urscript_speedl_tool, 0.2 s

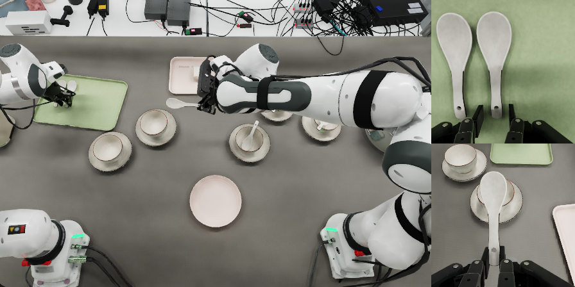R -28 825 497, -53 85 4, 6 0 100, 16. L -646 1019 616, 0 100 4, 100 0 -5, 37. Camera 1039, 3 92 39, 100 -3 0

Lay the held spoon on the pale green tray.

speedl(in_tool([0.000, 0.000, 0.000, 0.00, 0.00, 0.00]), a=5) # right
rq_move(254) # right
speedl(in_tool([0.005, 0.016, -0.129, 0.00, 0.00, 0.00]), a=5) # left
rq_move(151) # left
